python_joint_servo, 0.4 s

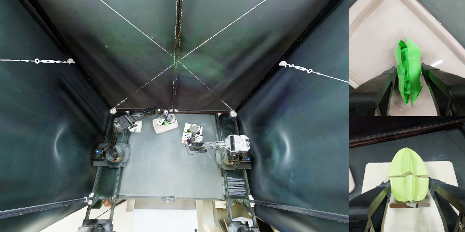R joints -5 7 29 -59 77 126, 199 -167 135, 82 -18 -53, -21 -98 1, 46. L joints 45 31 -3 -22 56 79, 303 74 22, -15 -30 -94, -91 41 1, 33. Camera -218 15 1241, 44 -2 -90, 2 -100 3
right.servo_j([-0.090, 0.125, 0.507, -1.025, 1.341, 2.201])
right.gripper.move(0.046)
left.servo_j([0.783, 0.545, -0.050, -0.378, 0.982, 1.380])
left.gripper.move(0.033)

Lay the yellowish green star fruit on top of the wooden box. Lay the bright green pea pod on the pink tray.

right.gripper.move(0.060)
left.servo_j([0.783, 0.546, -0.050, -0.378, 0.981, 1.378])
left.gripper.move(0.060)
